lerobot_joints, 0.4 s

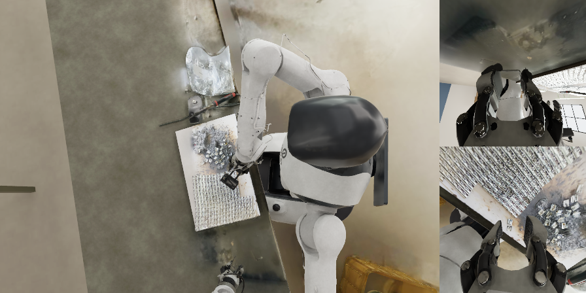R joints 38 -82 -38 -120 43 26 22, 280 55 117, 16 34 -93, 86 -50 -4, 39. L joints 148 -4 -133 -92 -36 53 -74, 238 464 78, -20 -38 -91, 89 -45 0, 29. Camera 326 157 1356, 3 -16 -99, -99 -12 -1
{"right_j1.pos": 38.3, "right_j2.pos": -82.3, "right_j3.pos": -37.7, "right_j4.pos": -120.1, "right_j5.pos": 42.6, "right_j6.pos": 26.4, "right_j7.pos": 21.8, "right_grip.pos": 32, "left_j1.pos": 147.8, "left_j2.pos": -3.6, "left_j3.pos": -133.1, "left_j4.pos": -91.6, "left_j5.pos": -35.9, "left_j6.pos": 52.5, "left_j7.pos": -73.7, "left_grip.pos": 24}

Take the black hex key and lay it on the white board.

{"right_j1.pos": 37.8, "right_j2.pos": -78.7, "right_j3.pos": -38.4, "right_j4.pos": -121.8, "right_j5.pos": 37.6, "right_j6.pos": 23.8, "right_j7.pos": 17.8, "right_grip.pos": 33, "left_j1.pos": 147.0, "left_j2.pos": 0.9, "left_j3.pos": -133.0, "left_j4.pos": -95.7, "left_j5.pos": -46.2, "left_j6.pos": 57.3, "left_j7.pos": -66.6, "left_grip.pos": 18}
